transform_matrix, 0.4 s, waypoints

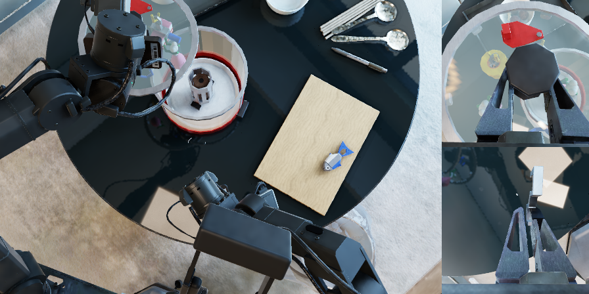R 248 15 80, 16 7 -98, -76 -63 -17, 6. L 472 257 337, 75 23 -62, 29 -96 -1, 26. Camera 239 19 960, 15 6 -99, 34 -94 0
right matrix: 0.633 -0.756 0.164 0.248 -0.773 -0.631 0.074 0.015 0.047 -0.173 -0.984 0.080; gripper: 0.006
left matrix: 0.594 0.291 0.750 0.472 0.173 -0.957 0.234 0.257 0.786 -0.009 -0.618 0.337; gripper: 0.026

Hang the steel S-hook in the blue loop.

right matrix: 0.747 -0.469 0.472 0.274 -0.565 -0.822 0.077 0.063 0.352 -0.324 -0.878 0.121; gripper: 0.000
left matrix: 0.595 0.291 0.749 0.472 0.173 -0.957 0.235 0.257 0.785 -0.010 -0.619 0.337; gripper: 0.000
